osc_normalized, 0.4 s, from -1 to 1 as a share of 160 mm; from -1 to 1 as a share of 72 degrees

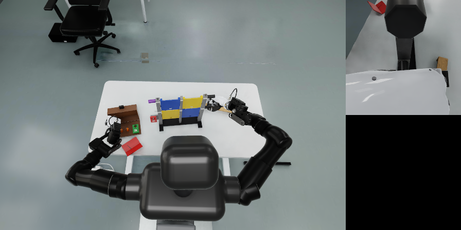R 504 -164 182, -9 76 -65, 99 12 0, 18, tips -54 118 196, -56 174 188, -64 128 153, -84 130 144, -104 131 134. L 397 428 67, -1 7 -100, 100 5 -1, 31, tips 39 125 192, 44 183 195, 56 130 159, 76 134 150, 96 137 141. Camera -93 30 1190, 47 2 -88, 3 -100 -1

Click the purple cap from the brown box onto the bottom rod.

[0.000, 0.000, 0.000, 0.000, 0.000, 0.000, 1.00, 0.000, 0.000, 0.000, 0.000, 0.000, 0.000, 0.000, 0.000, 0.000, 0.000, 0.000, 0.000, 0.000, 0.000, 0.000, -0.016, 0.051, -0.017, 0.041, -0.010, 0.002, 0.21, 0.000, 0.000, 0.000, 0.000, 0.000, 0.000, 0.000, 0.000, 0.000, 0.000, 0.000, 0.000, 0.000, 0.000, 0.000]
